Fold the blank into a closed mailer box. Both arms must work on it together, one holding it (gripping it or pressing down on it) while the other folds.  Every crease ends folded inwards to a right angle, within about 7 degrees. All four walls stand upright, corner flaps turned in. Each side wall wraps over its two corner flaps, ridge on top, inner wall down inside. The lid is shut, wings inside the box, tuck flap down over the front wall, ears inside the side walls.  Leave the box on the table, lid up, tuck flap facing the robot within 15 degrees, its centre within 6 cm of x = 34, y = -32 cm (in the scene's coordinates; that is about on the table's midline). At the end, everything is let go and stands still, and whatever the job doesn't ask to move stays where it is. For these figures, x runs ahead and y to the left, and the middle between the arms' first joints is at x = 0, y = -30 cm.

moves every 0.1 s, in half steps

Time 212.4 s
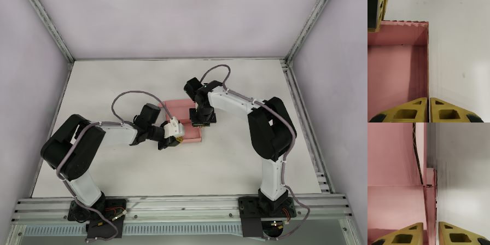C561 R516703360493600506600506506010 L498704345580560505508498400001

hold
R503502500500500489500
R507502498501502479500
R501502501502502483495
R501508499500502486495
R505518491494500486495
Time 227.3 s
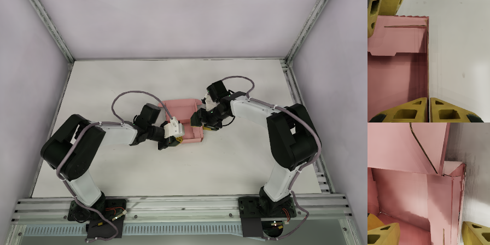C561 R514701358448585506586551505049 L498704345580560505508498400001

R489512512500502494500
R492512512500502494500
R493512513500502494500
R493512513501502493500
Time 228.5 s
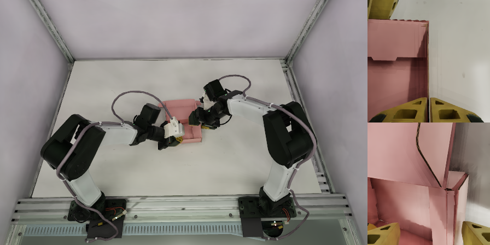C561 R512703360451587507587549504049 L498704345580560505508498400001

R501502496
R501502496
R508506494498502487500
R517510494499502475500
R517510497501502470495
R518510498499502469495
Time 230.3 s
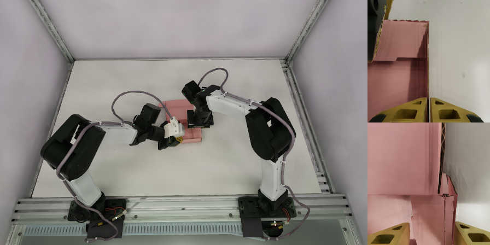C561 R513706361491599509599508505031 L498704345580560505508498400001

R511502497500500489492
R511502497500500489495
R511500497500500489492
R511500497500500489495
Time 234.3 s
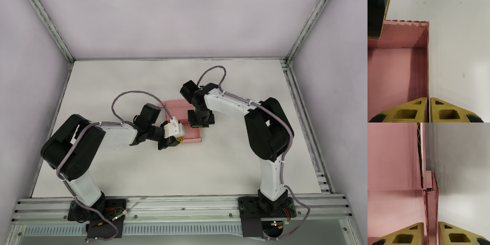C561 R516705360500600510600500506008 L498704345580560505508498400001

R500498500500500500495
R500500500500502500495
R499500501500502500495
R501500501500502500495
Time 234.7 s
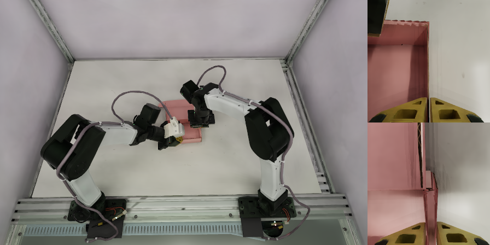C561 R516704360500600510600499507006 L498704345580560505508498400001

R499500501500502500508
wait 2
R497500503502502504500
R494500503502502507500
R494500503500502508500
R493500502500500511500
R490500502502500513500
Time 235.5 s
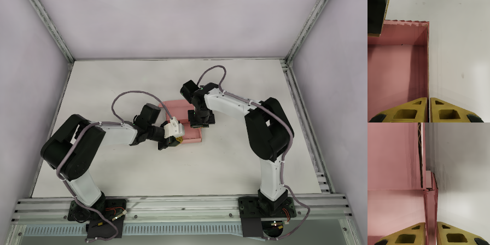C561 R517704360500600509600499506006 L498704344580560505507498400001

R492500500500500514500
R491500497500500514500
R490502499500500517500
R489502500500498517500
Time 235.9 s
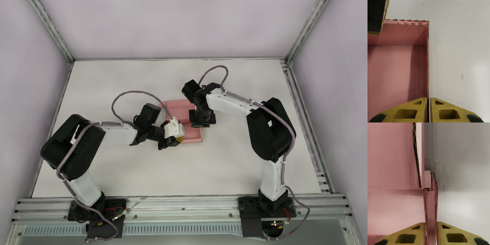C561 R517704360498600509600502506006 L499704344580559505507498400001

R489502500500498517500
R487502499500498517500
R487502499500498517500
R487502499500500517500
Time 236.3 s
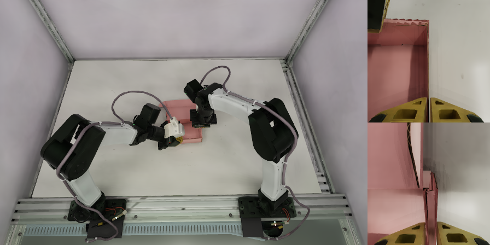C561 R517704360495599509600505506006 L499704344580559505507498400001

R490502499499500516500
R490502499499500513500
R490504499500498511500
R490504499500498508500
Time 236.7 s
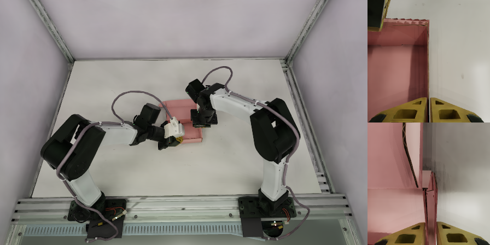C561 R517704360492599509600507506006 L499704344580559505507499400001

R490502499500498508500
R490504499500500508508
R490504499500500508500
R491502497499500507500
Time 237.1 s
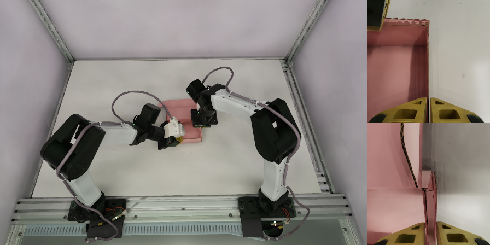C561 R517704360491599509599509506007 L498704345580560505507499400001

R491502497
R493500496
R494500497
R496500499
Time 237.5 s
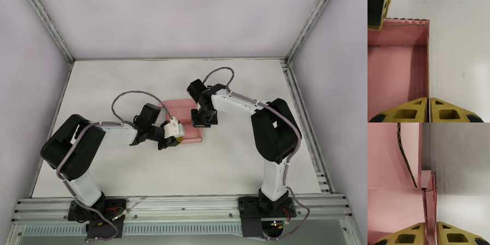C561 R517704360489599509599510505007 L498704345580560505507499400001

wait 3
R496500499
R496500499
R494500500
R493500499
R493500499
R490500499
R490500499
R490500499
R490500499
R490500499
R490500499
R490500499
R490500499
R492500500
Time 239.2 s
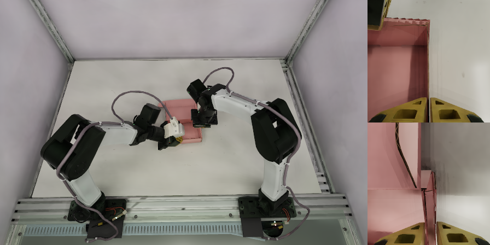C561 R517704360489599509599511505007 L498704345580560505508498400001

R492500500
R492500500
R492500500
R492500500
R492500500
R492500500501498501509
R492500500
R492500500
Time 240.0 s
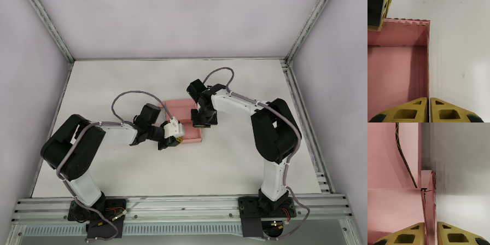C561 R516704360489599509599511504007 L498704345580560505508498400001

R493500502
R494500500
R494500500
R494500500
R494500500
R494500500
R494500500
R494500500
R494500500
R496500502
R496500502
R494500500
R494500500
R496500502
R496500502500496500514
R496500502
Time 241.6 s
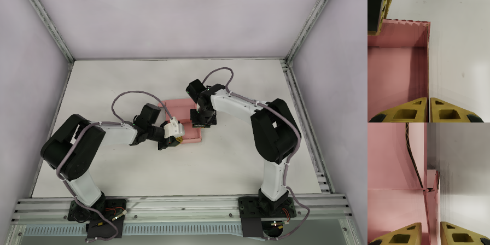C561 R515704360488599509599512504017 L498704345580560505508498400001

R500502503501496499495
R509504503500498497495
R506504503500498497495
R501504501
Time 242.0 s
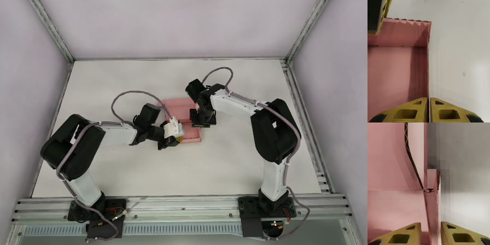C561 R515704360488599509599512504013 L498704345580560505508498400001

R504504501500498497495
R501504501
R501504501
R499504501
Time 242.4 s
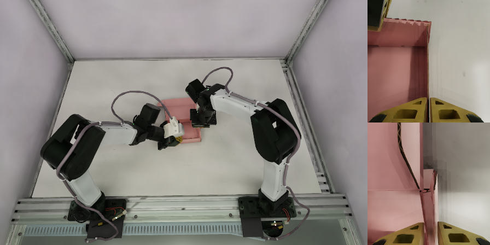C561 R516704360489599509599511504008 L498704345580560505508498400001

hold
R499504501
R499504501
R499504501
hold
R499504501
R499504501
hold
R499504501
R499504501
R500504500
R499504501
R499504501
hold
R499504501
R499504501
R499504501
R499504501
R499504501
hold
R499504501
hold
R499504501
R499504501
R499504501
R499504501
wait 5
R501504501500498500505
R501504501500498500505
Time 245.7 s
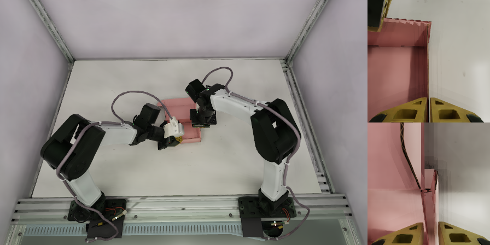C561 R515704360488599509599511505011 L498704345580560505508498400001

R504506501500500500506
R511508503
R516508501500502492500
R518510501501502487500
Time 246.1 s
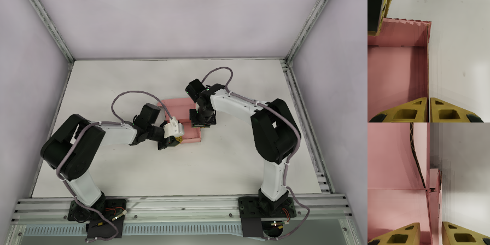C561 R515704360487599509599512505016 L498704345580560505508498400001

R518510501500502483500
R520510500500502480500
R520510500502502477500
R521508498502502477500
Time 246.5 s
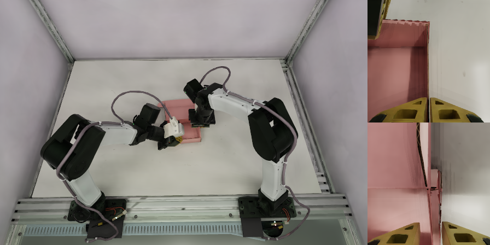C561 R515704360491599508599509506016 L498704345580560505508498400001

R520508500504502479500
R517508500502502480500
R517508500502504483500
R517508500502504486500
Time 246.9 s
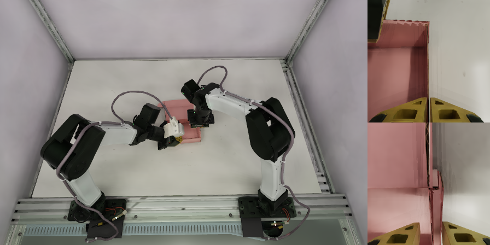C561 R515704360495599509600504507016 L498704345580560505508498400001

R517508500501504487500
R517508500501504487500
R517506500503504489500
R517506500503504489500
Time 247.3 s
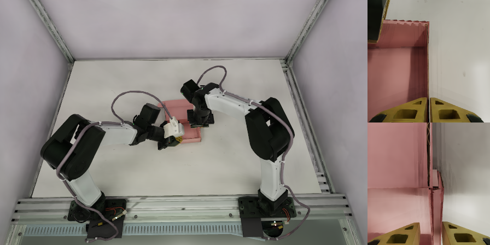C561 R515704360496600509600503507016 L498704345580560505508498400001

R517506500501504490500
R516506498500504492500
R516506498500504492500
R514506500498504493500
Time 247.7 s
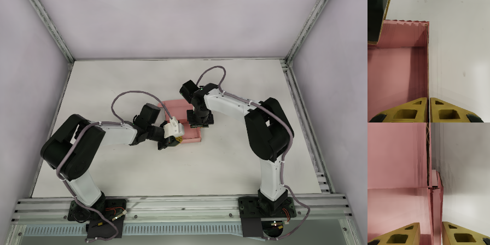C561 R515705360497599510600502506016 L498704345580560505508498400001

R511506500
R511504500
R511502500
R508500500
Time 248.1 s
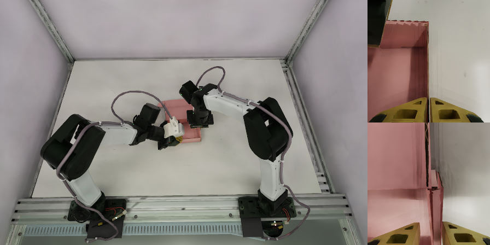C561 R515705361499600510600501506016 L498704345580560506508499400001

R508500500
R508500500
R508498500
R508500500
R507498498
R506500500
R504498498
L497502497
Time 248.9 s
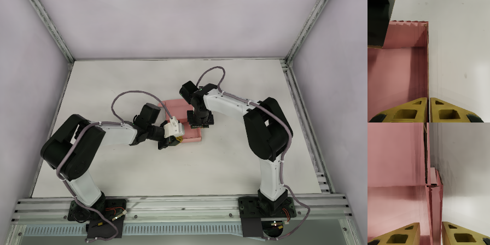C561 R515705360499600509600500506016 L498704345580560506508499400001

L498502496
L498502496
hold
R503498503
R504498501501498499500
R504496501501498499495
R504496501501498499495
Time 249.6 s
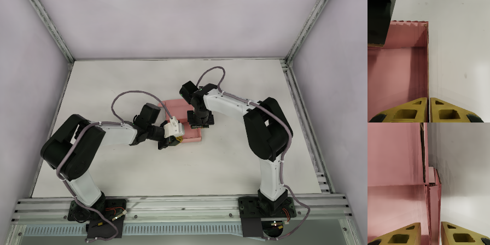C561 R516705360500600509600500506014 L498704345580560506508499400001

R504496501501500499495
R501494501501500499495
R501494501503498500495
R497494500501498501495
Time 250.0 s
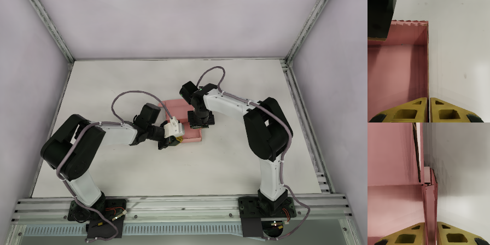C561 R517705360501600509600498506006 L498704345580560506508499400001

R496494502503500503495
R497494503503500503495
R497494503502502504508
R497494503
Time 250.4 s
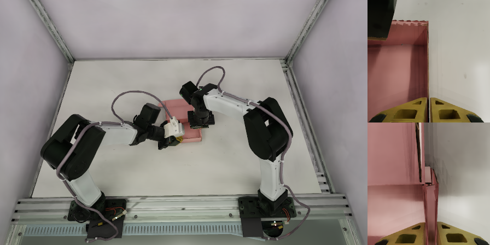C561 R517705360501600509600498507006 L498704345580560506508499400001

R496494502
R496496502
R496496502
R496496502
R496496502
R496496502
R497496500
R497496500
R500496500
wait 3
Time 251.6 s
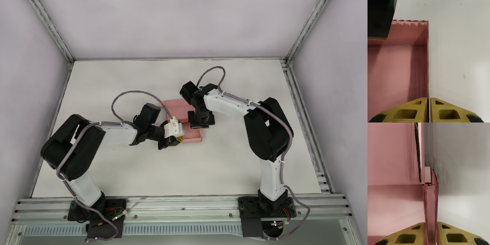C561 R517705360501600509600498507006 L498704345580559505508499400001

hold
R497498503
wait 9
R497500503501500499514
R496500502
R496502502501498499505 L502498504
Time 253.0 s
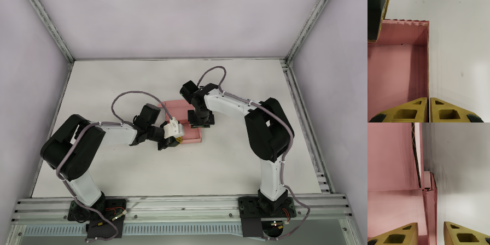C561 R516704360500599510600500504019 L498704344580560505508498400001

R499506499 L500498506
R496508496497494497500 L500498506
R491508495497494497500 L502498504
R494508494497494497500 L502498504
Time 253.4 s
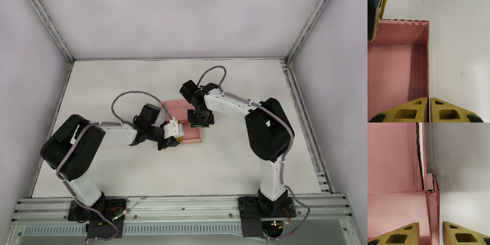C561 R515704361499599511600501503017 L498704344580560505508498400001

R496510493496492496500 L500498506
R501510493496492496506 L502498504
R504510493497492494506 L502498504
R511510488494492492509 L502498504
